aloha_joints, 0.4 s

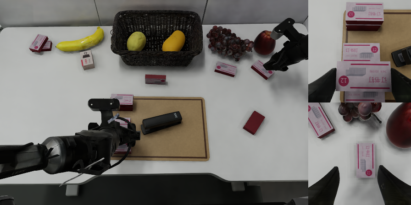R joints -15 122 -91 24 53 -70, 462 -368 81, 28 27 -92, 66 -75 -2, 52. L joints -58 91 -38 48 36 -93, 232 106 82, 50 -1 -87, -1 -100 1, 68. Camera 2 -2 699, 45 1 -89, 1 -100 -1
[-1.006, 1.589, -0.666, 0.839, 0.626, -1.620, 0.68, -0.268, 2.124, -1.582, 0.427, 0.926, -1.215, 0.53]

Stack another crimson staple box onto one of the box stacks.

[-1.014, 1.575, -0.658, 0.838, 0.636, -1.625, 0.56, -0.291, 2.139, -1.601, 0.413, 0.927, -1.232, 0.53]
